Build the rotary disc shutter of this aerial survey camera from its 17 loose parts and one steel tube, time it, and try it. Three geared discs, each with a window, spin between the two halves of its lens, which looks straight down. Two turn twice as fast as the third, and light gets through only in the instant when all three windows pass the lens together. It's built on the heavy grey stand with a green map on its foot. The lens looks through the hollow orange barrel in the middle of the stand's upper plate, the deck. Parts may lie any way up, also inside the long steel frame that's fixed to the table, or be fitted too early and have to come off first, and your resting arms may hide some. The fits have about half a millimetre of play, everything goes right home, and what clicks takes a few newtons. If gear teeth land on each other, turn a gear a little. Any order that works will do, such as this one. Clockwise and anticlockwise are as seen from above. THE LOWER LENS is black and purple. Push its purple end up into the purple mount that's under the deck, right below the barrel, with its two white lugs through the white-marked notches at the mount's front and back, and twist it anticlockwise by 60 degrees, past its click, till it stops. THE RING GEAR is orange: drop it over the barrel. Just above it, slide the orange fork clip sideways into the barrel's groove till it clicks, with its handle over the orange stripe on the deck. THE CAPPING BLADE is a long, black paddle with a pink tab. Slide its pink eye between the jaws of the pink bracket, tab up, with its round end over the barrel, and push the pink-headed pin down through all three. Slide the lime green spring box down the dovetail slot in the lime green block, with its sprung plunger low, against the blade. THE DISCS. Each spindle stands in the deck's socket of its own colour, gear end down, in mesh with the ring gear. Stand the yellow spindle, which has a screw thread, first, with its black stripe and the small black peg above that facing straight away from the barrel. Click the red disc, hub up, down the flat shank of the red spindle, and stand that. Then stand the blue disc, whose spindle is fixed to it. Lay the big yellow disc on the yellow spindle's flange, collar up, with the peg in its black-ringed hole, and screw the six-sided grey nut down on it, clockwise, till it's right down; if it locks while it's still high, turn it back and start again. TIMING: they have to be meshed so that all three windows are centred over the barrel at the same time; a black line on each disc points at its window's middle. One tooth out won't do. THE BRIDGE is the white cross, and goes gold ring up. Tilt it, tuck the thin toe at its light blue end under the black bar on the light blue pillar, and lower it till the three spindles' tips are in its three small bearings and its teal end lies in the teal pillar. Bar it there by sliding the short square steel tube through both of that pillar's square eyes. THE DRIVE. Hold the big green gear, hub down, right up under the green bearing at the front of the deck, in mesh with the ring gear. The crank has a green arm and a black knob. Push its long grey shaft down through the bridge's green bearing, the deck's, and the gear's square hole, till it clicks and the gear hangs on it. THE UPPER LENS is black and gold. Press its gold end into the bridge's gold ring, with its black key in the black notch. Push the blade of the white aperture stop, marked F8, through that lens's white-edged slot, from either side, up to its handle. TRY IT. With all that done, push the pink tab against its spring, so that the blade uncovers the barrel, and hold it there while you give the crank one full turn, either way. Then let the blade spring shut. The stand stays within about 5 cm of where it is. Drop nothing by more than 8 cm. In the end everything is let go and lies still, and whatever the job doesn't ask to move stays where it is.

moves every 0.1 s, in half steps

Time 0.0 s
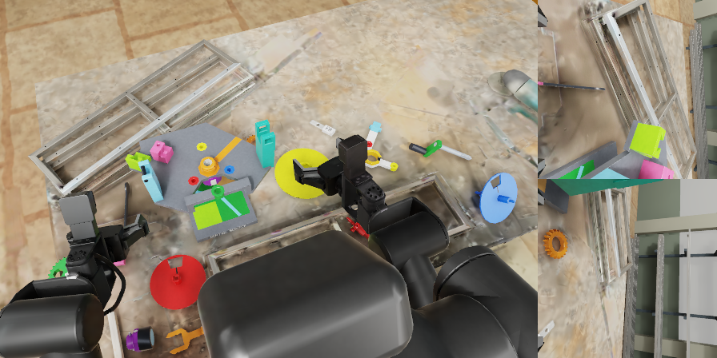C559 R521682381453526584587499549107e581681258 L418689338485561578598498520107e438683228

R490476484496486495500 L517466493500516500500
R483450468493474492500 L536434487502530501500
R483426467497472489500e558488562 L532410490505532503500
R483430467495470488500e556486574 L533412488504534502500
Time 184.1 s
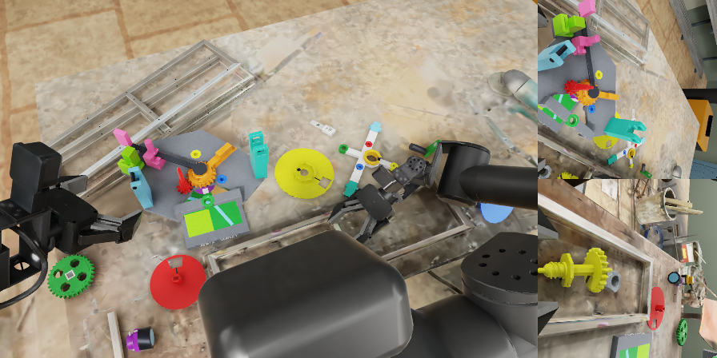C559 R536707337426549454447500585059e620629315 L440639325543558569585499448106e384609213

R497498501
R497498501
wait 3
R484508492502500496500
R473514483
R477508484503498499500
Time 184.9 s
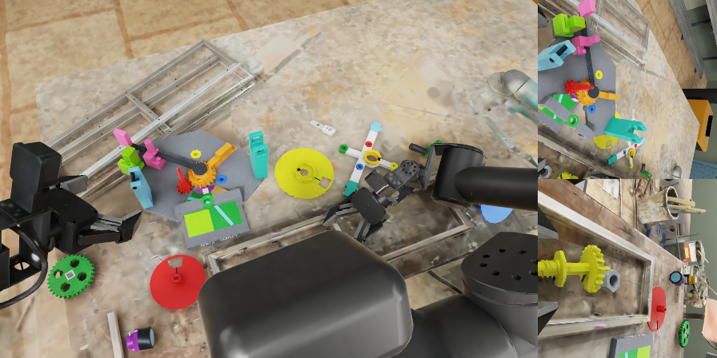C559 R533708335427550454447500585059e619629316 L440639325543558569585499448106e384609213

R482510486
R481512488
R484510487
R489510490
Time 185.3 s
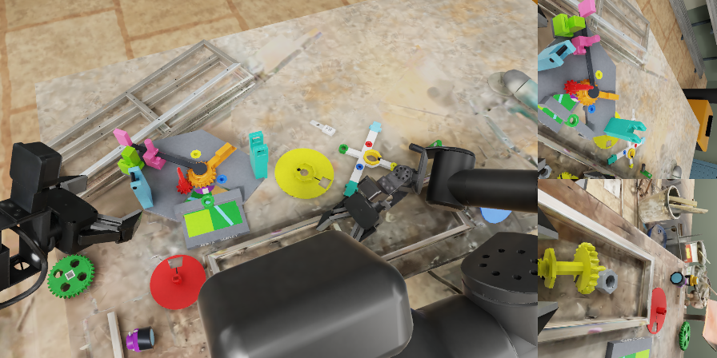C559 R529710333427551455447499585059e618631316 L440639325543558569585499448106e384609213

R489510490
R489510490
R489508490
R493506492
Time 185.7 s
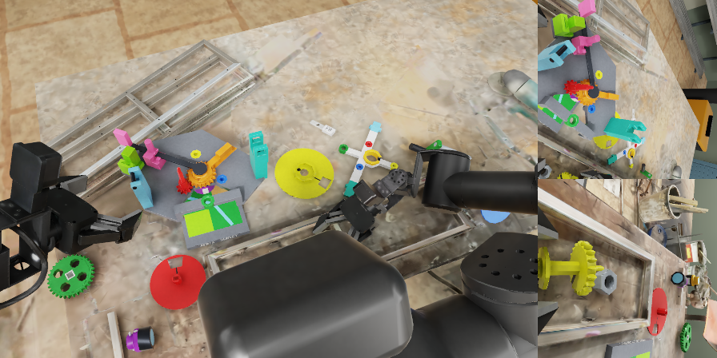C559 R527711332427551455447499585059e617632317 L440639325543558569585499448106e384609213

R495506493
R494508495
R496506495500500500460
R499502497500500500460
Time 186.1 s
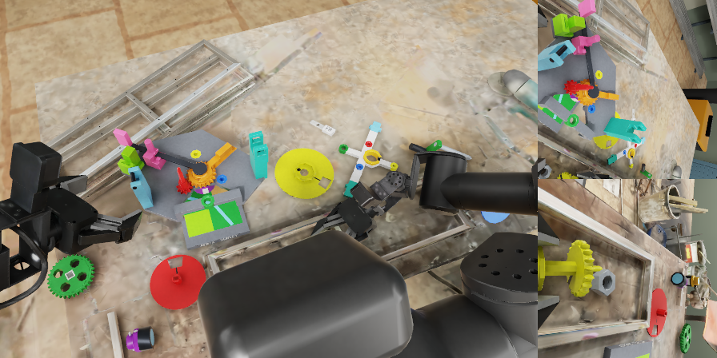C559 R526712331427551454447499585045e617632317 L440639325543558569585499448106e384609213

R501502498501500498460
R501502498501500498460
R503502499500500500460
R502502501500502500460
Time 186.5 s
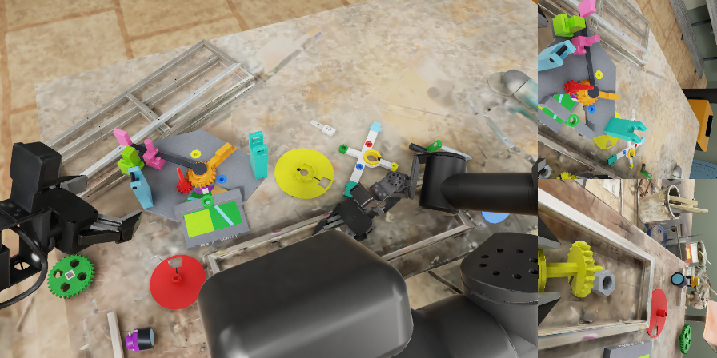C559 R526712331427551455447498584042e617632317 L440639325543558569585499448106e384609213

hold
hold
hold
hold
R501476498
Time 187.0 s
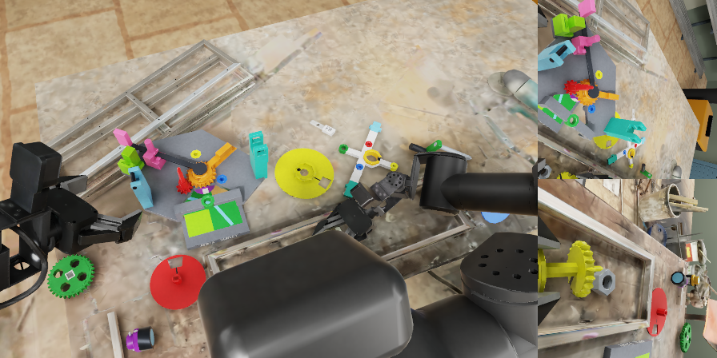C559 R526712331427551455447499585042e618631317 L440639325543558569585499448106e384609213

R501450498
R493440501513492500490
R484442501528482499490
R475438501532480499490
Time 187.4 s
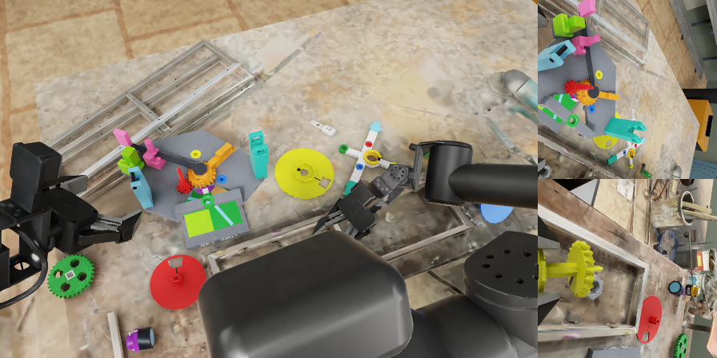C559 R526702329432558455440491580042e621625315 L440639325543558569585499448106e384609213

R471434503534482500490
R468432506534482500490
R465430507532482499490
R461430509532480499490
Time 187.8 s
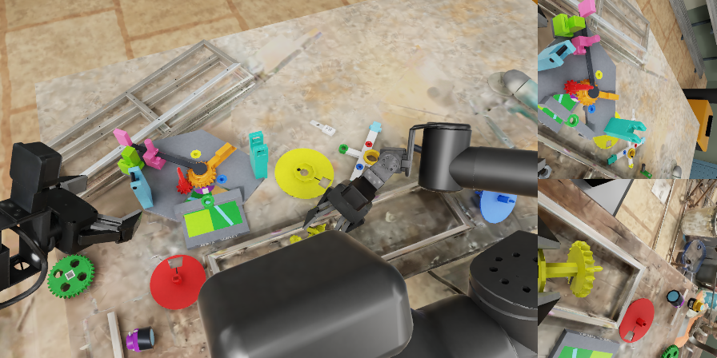C559 R520691330439570462430476568042e623620314 L440639325543558569585499448106e384609213

R458428512534480500490
R453428516534480500490
R448428518532480499490
R443430522533480497490
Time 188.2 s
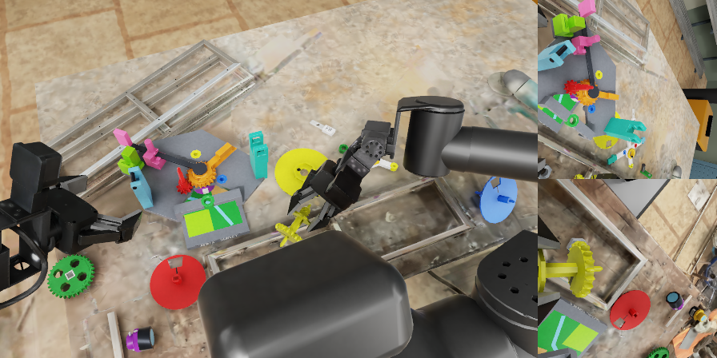C559 R512678333446579471421465551042e619618319 L440639325543558569585499448106e384609213

R442430524535480498490
R440430525534480500490e457506543
R439432527532480499490e449508546
R435438529530480498490
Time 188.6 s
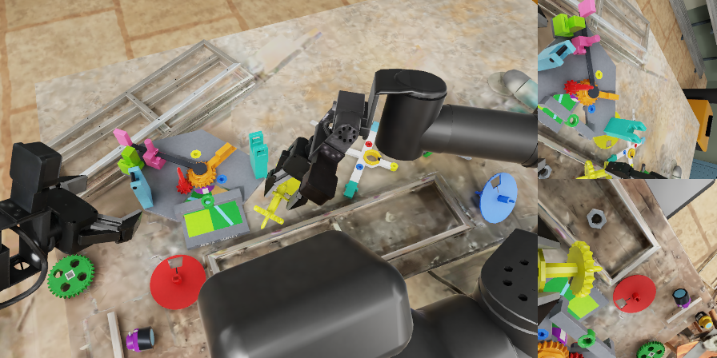C559 R500666339452586483414458530042e610618328 L440639325543558569585499448106e384609213

R435440534532480499490
R433440537532480499490
R433444537532480499490
R436450537532482499490
